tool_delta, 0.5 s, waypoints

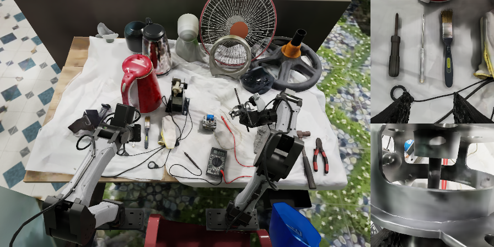R 281 844 490, -56 78 28, 80 42 42, 44. L -200 807 409, -1 87 49, 100 1 0, 40. Camera 968, 2 87 49, 100 -2 0

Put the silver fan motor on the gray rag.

R474519450496514495456 L500500500500500500501
